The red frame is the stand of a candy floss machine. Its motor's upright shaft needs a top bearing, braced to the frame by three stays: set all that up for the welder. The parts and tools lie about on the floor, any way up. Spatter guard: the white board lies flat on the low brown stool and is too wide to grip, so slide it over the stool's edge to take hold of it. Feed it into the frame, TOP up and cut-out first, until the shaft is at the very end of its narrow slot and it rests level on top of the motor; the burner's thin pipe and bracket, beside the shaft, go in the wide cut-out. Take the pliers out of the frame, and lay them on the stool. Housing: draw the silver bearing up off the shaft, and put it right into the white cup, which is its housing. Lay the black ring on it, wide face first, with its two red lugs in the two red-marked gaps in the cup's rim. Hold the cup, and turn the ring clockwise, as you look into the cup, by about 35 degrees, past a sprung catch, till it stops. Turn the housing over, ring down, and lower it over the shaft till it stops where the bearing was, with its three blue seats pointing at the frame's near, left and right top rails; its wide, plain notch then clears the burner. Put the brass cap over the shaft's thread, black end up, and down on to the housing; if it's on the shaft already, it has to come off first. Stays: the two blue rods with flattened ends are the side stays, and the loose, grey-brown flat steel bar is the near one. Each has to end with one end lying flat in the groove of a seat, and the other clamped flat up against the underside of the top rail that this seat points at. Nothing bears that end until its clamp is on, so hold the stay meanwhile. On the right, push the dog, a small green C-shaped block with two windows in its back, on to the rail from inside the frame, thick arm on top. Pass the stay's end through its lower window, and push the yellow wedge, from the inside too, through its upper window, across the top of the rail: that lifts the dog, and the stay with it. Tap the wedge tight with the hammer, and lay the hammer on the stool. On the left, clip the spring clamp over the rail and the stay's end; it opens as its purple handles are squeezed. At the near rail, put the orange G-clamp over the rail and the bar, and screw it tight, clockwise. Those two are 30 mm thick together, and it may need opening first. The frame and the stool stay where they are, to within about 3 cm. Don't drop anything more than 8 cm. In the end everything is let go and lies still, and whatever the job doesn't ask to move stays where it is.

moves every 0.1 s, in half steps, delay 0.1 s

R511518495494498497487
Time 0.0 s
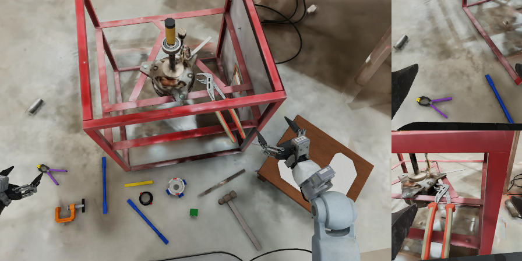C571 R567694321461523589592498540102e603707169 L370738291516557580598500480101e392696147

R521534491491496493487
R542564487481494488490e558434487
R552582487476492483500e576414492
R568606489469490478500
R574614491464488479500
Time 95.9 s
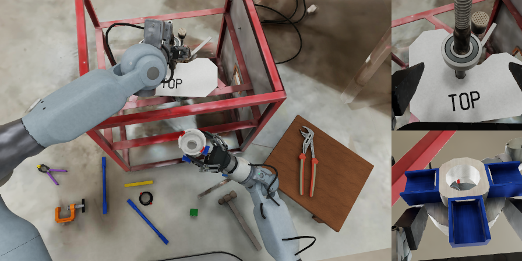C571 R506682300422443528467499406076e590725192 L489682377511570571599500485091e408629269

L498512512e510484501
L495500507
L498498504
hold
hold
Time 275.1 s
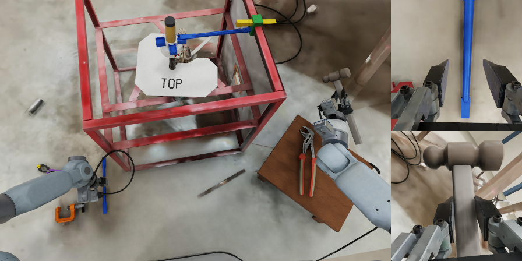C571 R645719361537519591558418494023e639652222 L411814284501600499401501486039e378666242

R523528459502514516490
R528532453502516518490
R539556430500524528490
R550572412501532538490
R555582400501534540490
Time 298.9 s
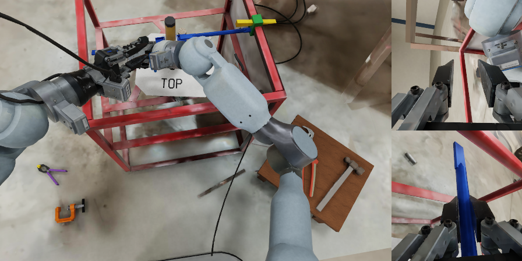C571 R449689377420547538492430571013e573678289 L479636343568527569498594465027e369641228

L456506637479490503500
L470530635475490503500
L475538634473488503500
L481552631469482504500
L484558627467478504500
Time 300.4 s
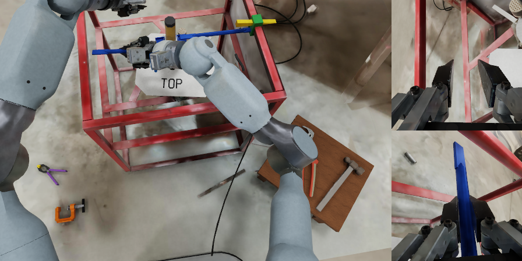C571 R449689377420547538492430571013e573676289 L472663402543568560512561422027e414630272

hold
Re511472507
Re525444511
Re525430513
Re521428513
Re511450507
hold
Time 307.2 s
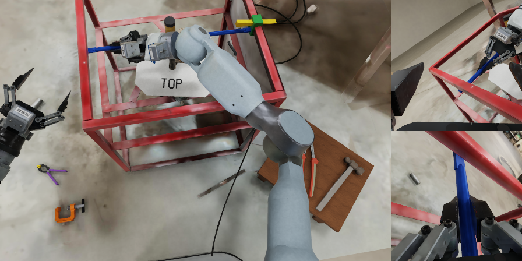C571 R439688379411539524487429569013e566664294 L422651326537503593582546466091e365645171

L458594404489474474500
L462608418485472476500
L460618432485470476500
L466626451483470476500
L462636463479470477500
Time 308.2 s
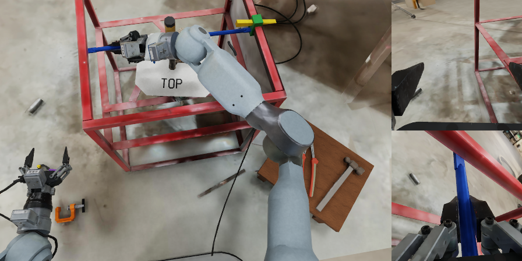C571 R439688379411539524487429569013e566664294 L399709302487522597599506512091e366640167

L476594501485480488500
L475578503487482490500
L475576503487482490500
L469596502484476486500
L460620499480470483500
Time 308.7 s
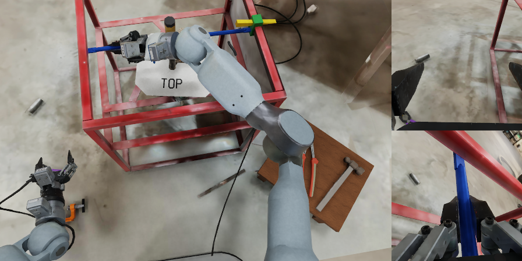C571 R439688379411539524487429569013e566664294 L393730303474535590596498529091e362649183

L456628498478468483500
L452628496476466483500
L448626493476466483500
L446622493478466483500
L445620491478464483500
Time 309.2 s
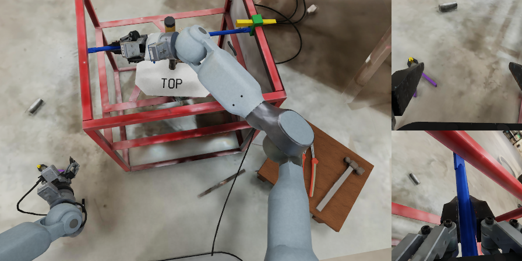C571 R439688379411539524487429569013e566664294 L381766300457561567579490560091e363661204

L445620491476464483500
L445620491476464483500
L441620488476462485500
L445608487477464487500
L449596489481468490500
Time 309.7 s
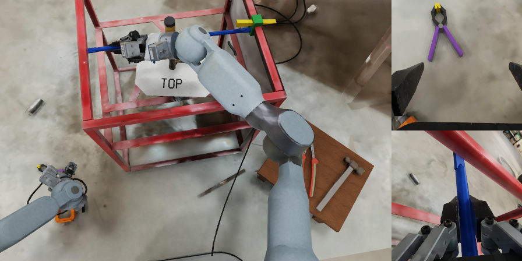C571 R439688379411539524487429569013e566664294 L371796296453580538556494582091e367672216

L456572496489480494500
L463552503494490497500
L474534501496494499500
L482524500498496500500
L492512499
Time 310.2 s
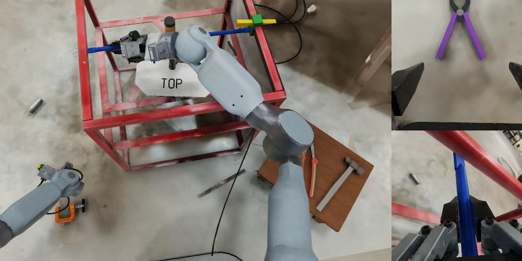C571 R439688379411539524487429569013e566664294 L362813296453586522542500591091e373681224

L494504499
hold
hold
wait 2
L496512499
L490522501
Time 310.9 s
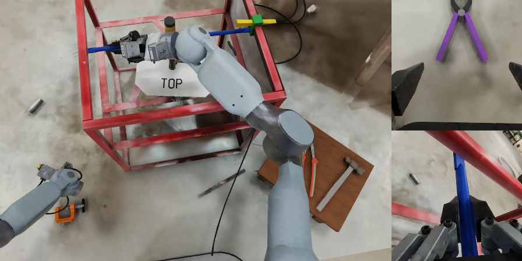C571 R439688379411539524487429569013e566664294 L361815296453586522541500591091e374682224

L478536501
L469544504
L467542504
L471536502
L477528503
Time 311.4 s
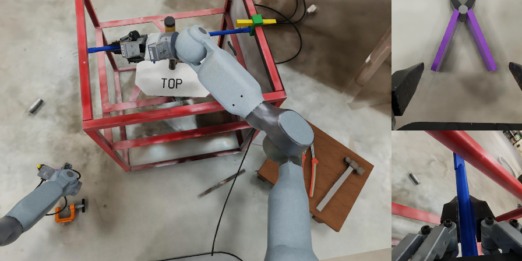C571 R439688379411539524487429569013e566664294 L356824297454586522542500591091e377687226

L481524504
L488512502
L494502499
hold
hold
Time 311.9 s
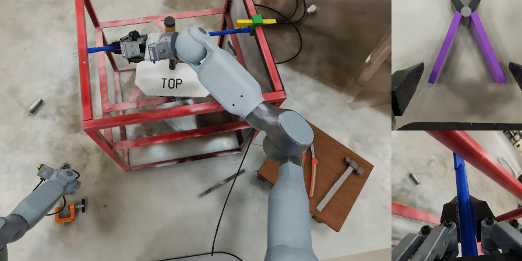C571 R439688379411539524487429569013e566664294 L354828298453586521542500591091e380690228

hold
L498500500500498500460
L498500500500498500460
L498500500500500500460
L501502496498500500460
L501504492498500502460
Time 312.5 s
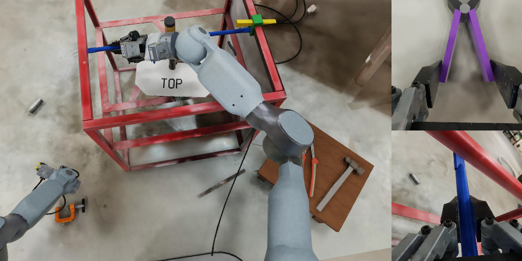C571 R439688379411539524487429569013e566664294 L354827299453586522541499591053e380690228

L499504490498500502460
L501506490498500500473
L501506492498502500481
L501506492498502500481
L503506492498500500481
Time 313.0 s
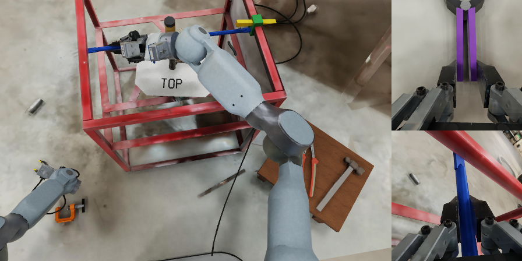C571 R439688379411539524487429569013e566664294 L353827299452585522541499591020e379690228

L503480492
L503456492
L500438502
L503434508
L505460507
L505484507
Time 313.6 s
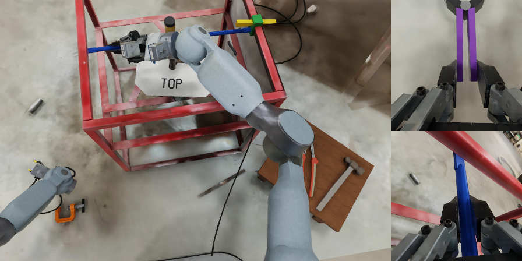C571 R439688379411539524487429569013e566664294 L353817297452586520540501591020e375683224

L504498502
hold
L498498502
L498498502
L498498502
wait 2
L501486510501506504490
L502472518503512510490
L506448533503524521490
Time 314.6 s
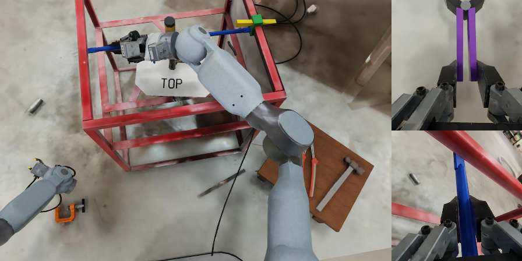C571 R439688379411539524487429569013e566664294 L353814299451584523543501590020e374682224

L510430544504532529490
L517418553506538533490
L519414555506540535490
L520412551507540537490
L518410551507540537490
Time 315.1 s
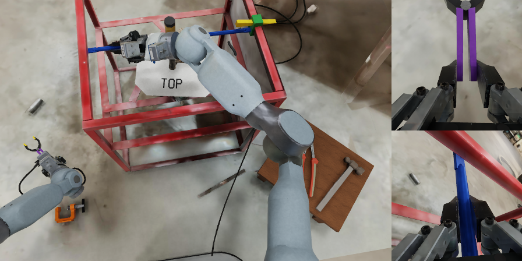C571 R439688379411539524487429569013e566664294 L355793313439565545567514573020e372676226

L518414549505540537490
L516410550505540537490
L516410548505538537490
L514410548507538539490
L516410548507538539490
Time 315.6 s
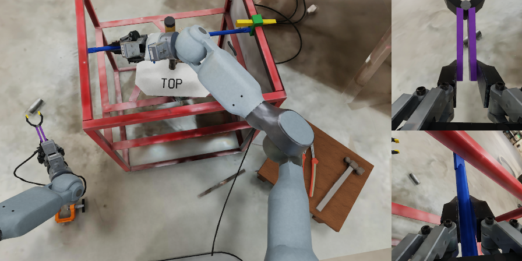C571 R439688379411539524487429569013e566664294 L359768327442539571581537546020e370669226

L514410546505536539490
L514408548507536539490
L514408550507536539490
L512408548507536541490
L510404548507536541490
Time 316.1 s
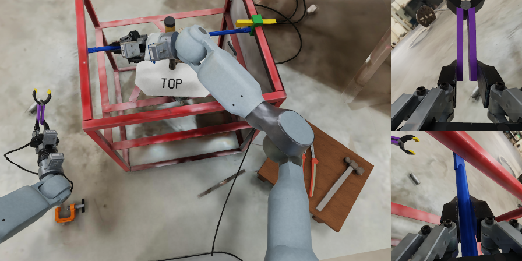C571 R439688379411539524487429569013e566664294 L365744341461515591574564521020e367661224

L508404547507534541490
L508400549509534541490
L510400550509534541490
L506398549507534543490
L508396547507534543490
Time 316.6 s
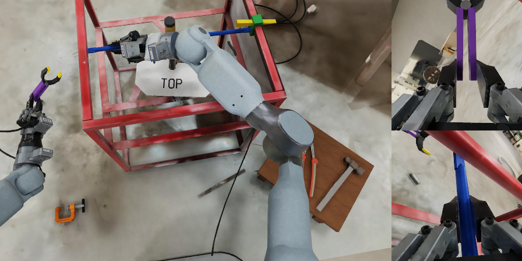C571 R439688379411539524487429569013e566664294 L371722353489500599552585505020e365653219

L508392547509532541490
L509390543509532543490
L509386539507532543490
L506404529506524535490e502462500
L505422521505518525490e503468504
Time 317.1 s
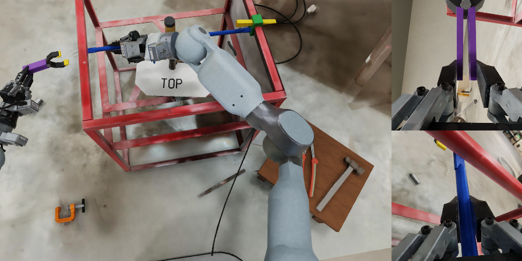C571 R439688379411539524487429569013e566664294 L378694364526498597513599499020e364644216

L518454514502512518490
L520462515502508512490
L529482510501506506490
L529492508
L524500505
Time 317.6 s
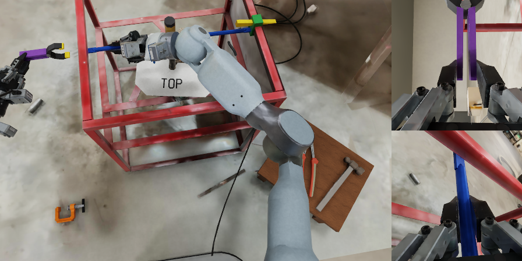C571 R439688379411539524487429569013e566664294 L383684367535500594501600500020e365640217

L520500505
L510498503
L506498501
L504498501
hold
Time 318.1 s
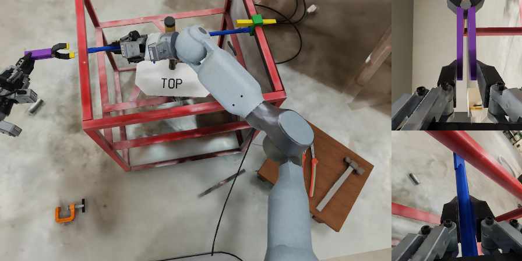C571 R439688379411539524487429569013e566664294 L386685368535500594500600500020e365640218

hold
hold
L506498501
L512500500
L512502500
L512502500498498500490
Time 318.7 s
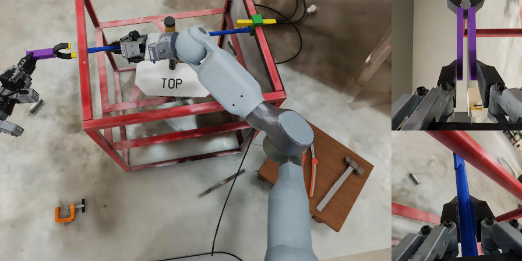C571 R439688379411539524487429569013e566664294 L387684368535500594500600500020e365639218

L512502500
L512500498
L510500501
L510500501
L512500502
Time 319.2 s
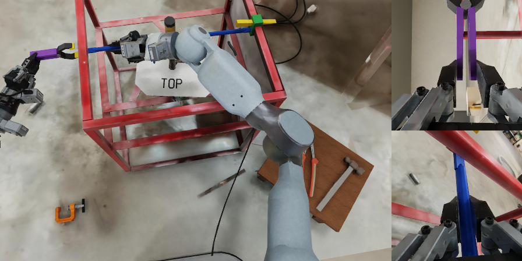C571 R439688379411539524487429569013e566664294 L390685368534501594500600499020e365639218

L514500502
L516498504
L514500504
L514498502
L514500502
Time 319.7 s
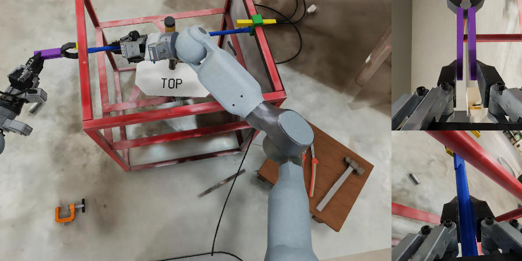C571 R439688379411539524487429569013e566664294 L392685368534501594500600499020e365639218

L514500502
L514500504
L516500504
L514500502
L508502501
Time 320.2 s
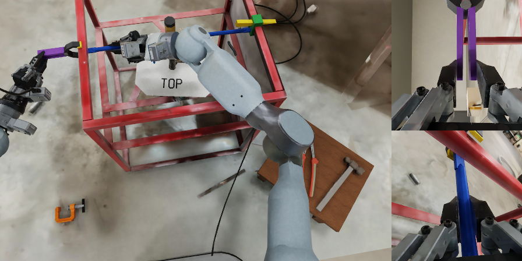C571 R439688379411539524487429569013e566664294 L395685369534501594500600499020e365639219

hold
hold
hold
hold
L500500500500500500531
L500500498500500500531
